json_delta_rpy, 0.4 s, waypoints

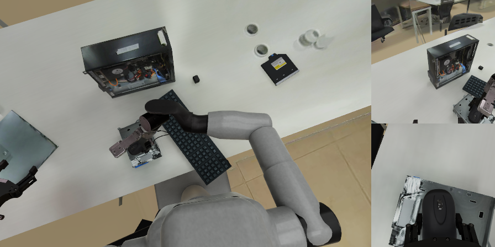R 317 186 82, -15 41 -90, 90 44 5, 57. L 260 430 441, 76 -30 -57, -39 -92 -3, 71. Camera 174 19 1006, 20 -4 -98, -20 -98 0

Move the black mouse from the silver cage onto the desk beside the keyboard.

{"right": {"position": {"x": 5.3, "y": -12.0, "z": 58.2}, "rotation": {"roll": 0.2, "pitch": -0.2, "yaw": 0.0}, "grip": 0.58}}
